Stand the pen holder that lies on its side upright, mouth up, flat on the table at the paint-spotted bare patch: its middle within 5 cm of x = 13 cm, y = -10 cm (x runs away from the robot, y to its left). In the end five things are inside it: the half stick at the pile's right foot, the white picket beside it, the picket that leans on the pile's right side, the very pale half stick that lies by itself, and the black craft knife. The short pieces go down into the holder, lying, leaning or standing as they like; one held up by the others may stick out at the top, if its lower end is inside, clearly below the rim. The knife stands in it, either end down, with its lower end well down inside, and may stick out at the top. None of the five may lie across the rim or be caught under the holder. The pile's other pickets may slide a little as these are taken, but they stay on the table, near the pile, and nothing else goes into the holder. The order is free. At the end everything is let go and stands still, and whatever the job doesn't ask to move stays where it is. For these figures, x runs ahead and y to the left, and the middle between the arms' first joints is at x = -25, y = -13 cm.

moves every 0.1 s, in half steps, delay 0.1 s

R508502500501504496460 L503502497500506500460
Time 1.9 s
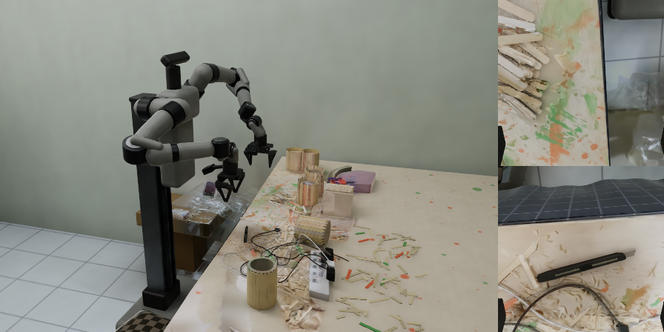C520 R482675647500600500536500593089e405616613 L512675732501600499407501536089e482588803

R513506504504506493460 L500506494500512503460
R527510503509514484462e491492498 L505508488500522503460
R539516505514518478482e487496499 L506510484500530503466
R540514498513518477500 L507512480500534503482e509486484
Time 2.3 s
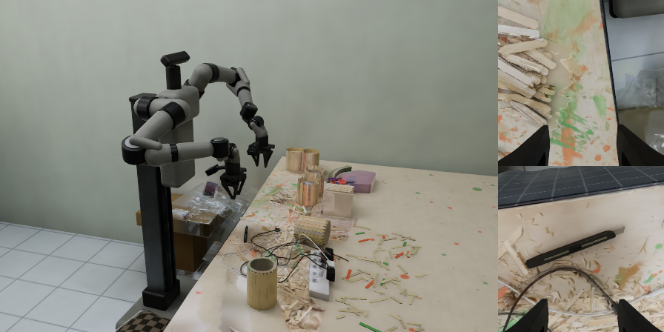C520 R489675647510599505542492590038e404617613 L514676730500600498411501546031e483588803

R540516501513520477500 L509512481500536503495e512486481
R539520505513520477500 L514508478499536501500
R540520509516520476500 L513508477499536501500
R543518509516520476500 L510512480499534501500
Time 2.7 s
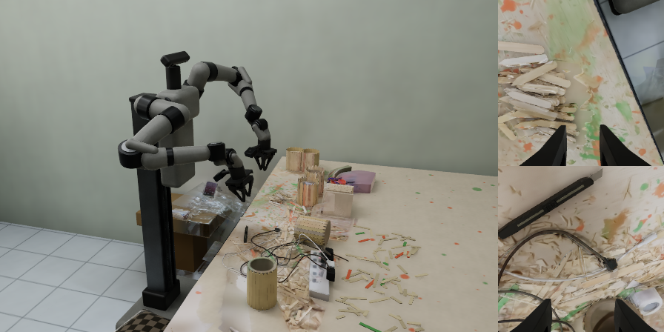C520 R499676645529595509552476582036e401622615 L516678726497600498426499568019e485586800

R544516507514520475500 L509512478499534501500
R547514504516520474500e485574538 L509512478499536504500
R547514504516520474500e488574543 L509514478499536504500
R547514504516522474500 L507516480500534503500
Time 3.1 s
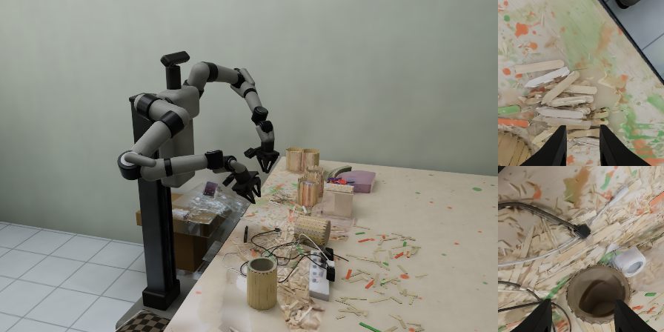C520 R509678645549586512556459572036e399634620 L519679721495600497446500584019e487588798

R547514504516522474500 L503518481502536504500
R546514506517520475500 L505516480500536503500
R540516503514518478500 L506514481500530503500
R527512503510514485500 L501512487500520503500
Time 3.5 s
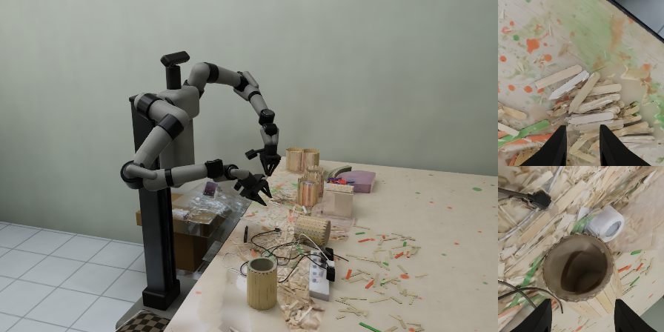C520 R519679644566574510556442559036e399645628 L521681717493600498469500595019e491591794

R522510506509510487500 L501510490500518503500
R520508505508510488500 L501512493500518503500
R517512505508510491500 L501512493501514501500
R514510505505506491500 L498510493501512501500
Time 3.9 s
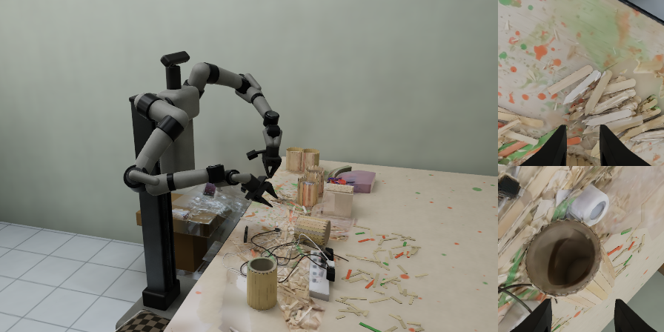C520 R525679643574567508554434552036e400651633 L522682715492600498481500598019e493594791

R510510504504506493500 L497508495500510503500
R504508504504504496500 L500508497501506501500
R505510507505502497500 L500508500501506501500
R506510505504504496500 L499508499501508501500
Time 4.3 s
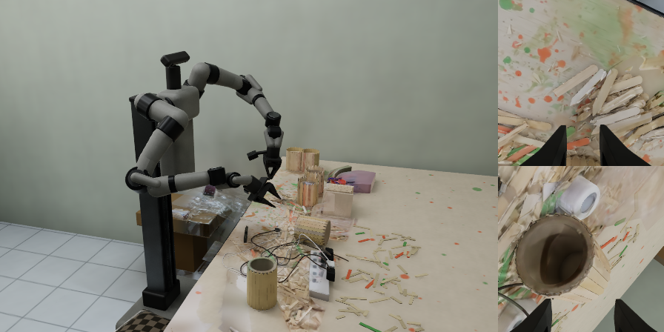C520 R527679643577563507553430548036e400653635 L523682714491600498487500599019e494595790

R507508504504504496500 L499508499501506501500
R506506505504504496500 L497510497501506501500
R503508505 L499508499
R500506508 L499506501
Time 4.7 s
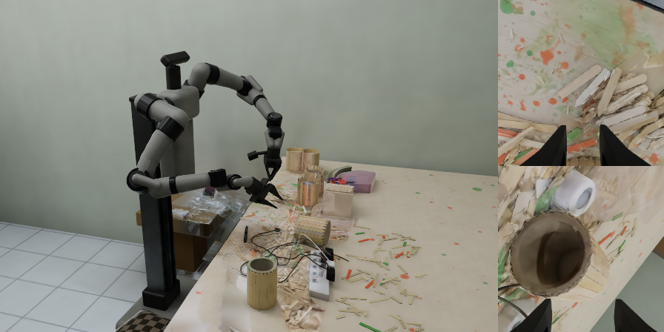C520 R529680642579561506552428546036e401654637 L523683713490600499491501600019e495595789

R499506504 L497506503
R497506503 L496506502
R499506504 L496506502
R499506504 L496506502
R497504503 L496506502
